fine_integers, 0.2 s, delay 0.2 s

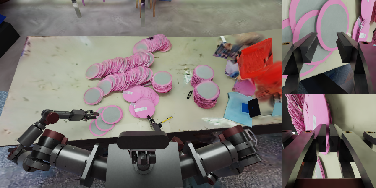R 370 -49 38, 84 32 -44, -41 -16 -90, 5. L 375 352 87, 27 -65 -71, 29 -65 70, 33. Camera -160 1 1267, 52 1 -85, -2 -100 -2
37033,-4882,3772,-17365,11973,-7482,454,37544,35201,8715,23240,4838,1865,3297

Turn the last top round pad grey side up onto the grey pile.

37107,-4944,3692,-17321,11984,-7505,26,37716,35309,9124,23391,4700,1882,3443
